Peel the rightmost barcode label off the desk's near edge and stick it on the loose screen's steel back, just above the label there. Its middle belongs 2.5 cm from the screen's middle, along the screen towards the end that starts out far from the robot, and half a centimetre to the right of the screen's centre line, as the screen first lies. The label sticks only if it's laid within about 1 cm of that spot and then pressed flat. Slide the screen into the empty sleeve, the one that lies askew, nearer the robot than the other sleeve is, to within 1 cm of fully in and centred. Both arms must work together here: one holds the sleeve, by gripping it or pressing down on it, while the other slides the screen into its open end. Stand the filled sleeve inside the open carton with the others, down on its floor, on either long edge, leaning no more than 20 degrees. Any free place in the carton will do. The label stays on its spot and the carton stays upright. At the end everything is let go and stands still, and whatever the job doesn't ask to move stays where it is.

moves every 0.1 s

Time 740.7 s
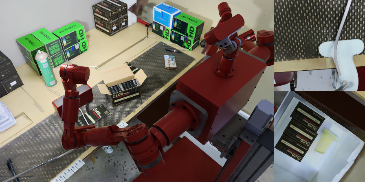C547 R600718526484598512519491598094e649696533 L432713406498600503574500567094e436689364

R498501499e500501500
R491503498500497501500e497502499 L502501502
R481507495500493503500e496505497 L502501502
R472511491500491504500e494508495
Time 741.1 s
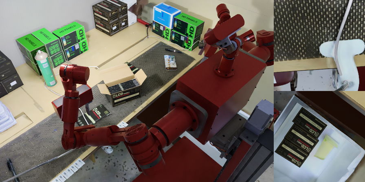C547 R596720525481597511514492599094e649697533 L432713406498600503574500567094e436689364

R465514487500488505500e492510494
R458517483501486507500e491512492
R453518480501484508500e491514491
R449519475502482509500e490515489
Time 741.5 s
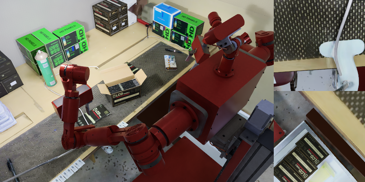C547 R576728517467594505491491599094e645703529 L432713406498600503574500567094e436689364

R446519470503481511500e490517487
R445519465503480512500e490518485
R445517461503480513500e490518484
R446516456504479514500e490518483
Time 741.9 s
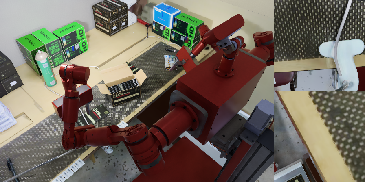C547 R552736501449586497464482592094e641710522 L432713406498600503574500567094e436689364

R448513451505478516500e491518481
R452510447506479516500e491518480
R456506444507480517500e490517480
R461501443507481517500e492516480
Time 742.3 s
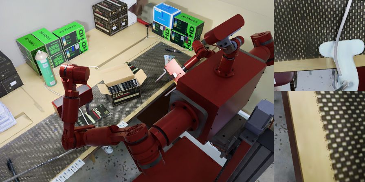C547 R532739479431571485445463575094e638718514 L432713406498600503574500567094e436689364

R467498443507482517500e493514480
R472494443506483518500e495513481
R477492444506484517500e495512481
R483489449505487515500e494510483
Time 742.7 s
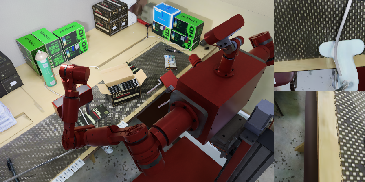C547 R520737455420554472441442556094e636723506 L432713406498600503574500567094e436689364

R487488452504489515500e495509484
R491488460504490513500e497507487
R495490468504492510500e496505489
R496491475503495508500e497504492
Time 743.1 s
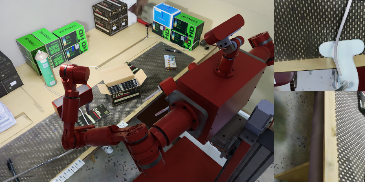C547 R517732440416541464446429546094e635726501 L432713406498600503574500567094e436689364

R498494485502497504500e497502495
R499497494e498500499
hold
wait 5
R498499499500500502500e501502498
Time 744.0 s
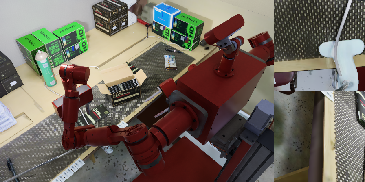C547 R516731437416539463447427544094e634727500 L432713406498600503574500567094e436689364

R491497497501501505500e502506489
R482495494502501508500e500510477
R476493491503502512500e500513467
R473492490504504514500e502515457
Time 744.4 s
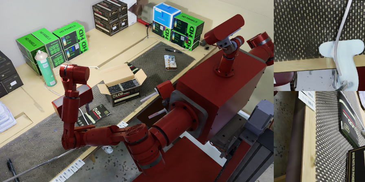C547 R508729434410528467460418541094e634731488 L432713406498600503574500567094e436689364

R473494489507506515500e502515449
R473497489509508515500e504512441
R478501487511509514500e505508436
R483503485512509512500e506503436
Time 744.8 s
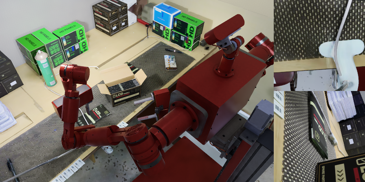C547 R497728430402511481484406530094e636735464 L432713406498600503574500567094e436689364

R488505481513510510500e506498435
R493506479514510508500e506493438
R497505477514508506500e505489444
R501505477512507504500e505487452
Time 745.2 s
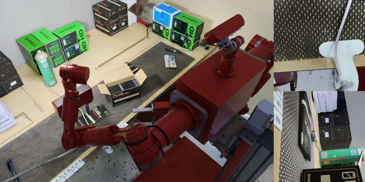C547 R495731421400502496498400509094e638733439 L432713406498600503574500567094e436689364

R502502479509506503500e503486460
R502501483507504501500e502488471
R501499490505502501500e501493483
R500499497e500498495
